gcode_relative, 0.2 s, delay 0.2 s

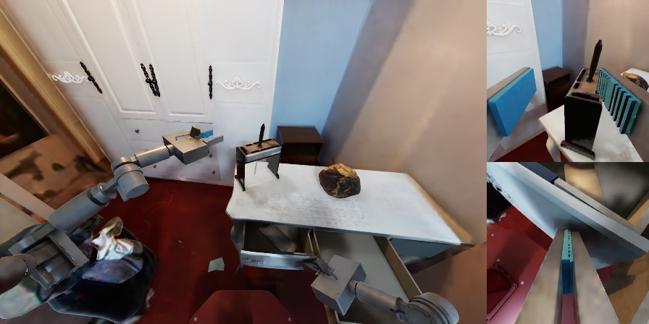R 259 -236 -44, 53 43 -73, 61 -79 -2, 0. L 582 110 318, 71 -70 -10, -70 -71 0, 55. Base. Camera 58 1 618, 77 0 -63, 0 -100 0

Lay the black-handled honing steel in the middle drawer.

T1 G91 G1 X12.7 Y-0.9 Z0.0 A-0.5 B0.6 C-1.4 S0.0
T2 G91 G1 X0.0 Y0.0 Z0.0 A0.0 B0.0 C0.0 S55.4
